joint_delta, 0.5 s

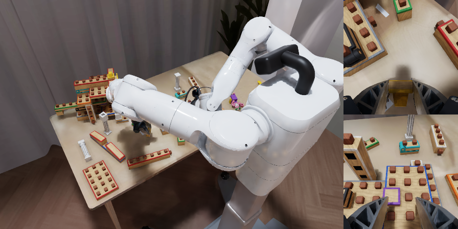R joints 8 -82 -42 -110 145 -43 -72, 429 -45 100, 69 -18 -70, -25 -97 1, 37. L joints -6 -63 53 -58 -39 -37 -55, 460 185 68, -21 -32 -92, -72 69 -8, 31. Camera -238 542 957, 57 -40 -71, -58 -82 0

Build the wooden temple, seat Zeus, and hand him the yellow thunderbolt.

R554583439385461452504499 L350615531158791687681469
